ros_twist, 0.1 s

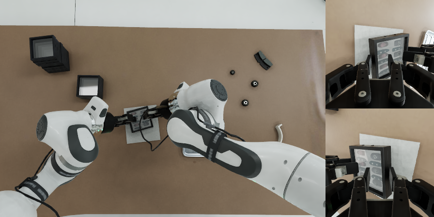R 523 39 53, -11 60 -79, 16 -78 -61, 34. L 505 114 47, 13 -58 -80, 17 -78 60, 34. Camera 427 7 886, 15 -3 -99, 0 -100 3

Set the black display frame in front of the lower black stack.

right_twist: {linear: {x: 0.001, y: 0.001, z: 0.008}, angular: {x: 0.00, y: 0.00, z: 0.00}}
right_gripper: {position: 0.034}
left_twist: {linear: {x: -0.001, y: 0.006, z: 0.010}, angular: {x: 0.00, y: 0.00, z: 0.00}}
left_gripper: {position: 0.034}
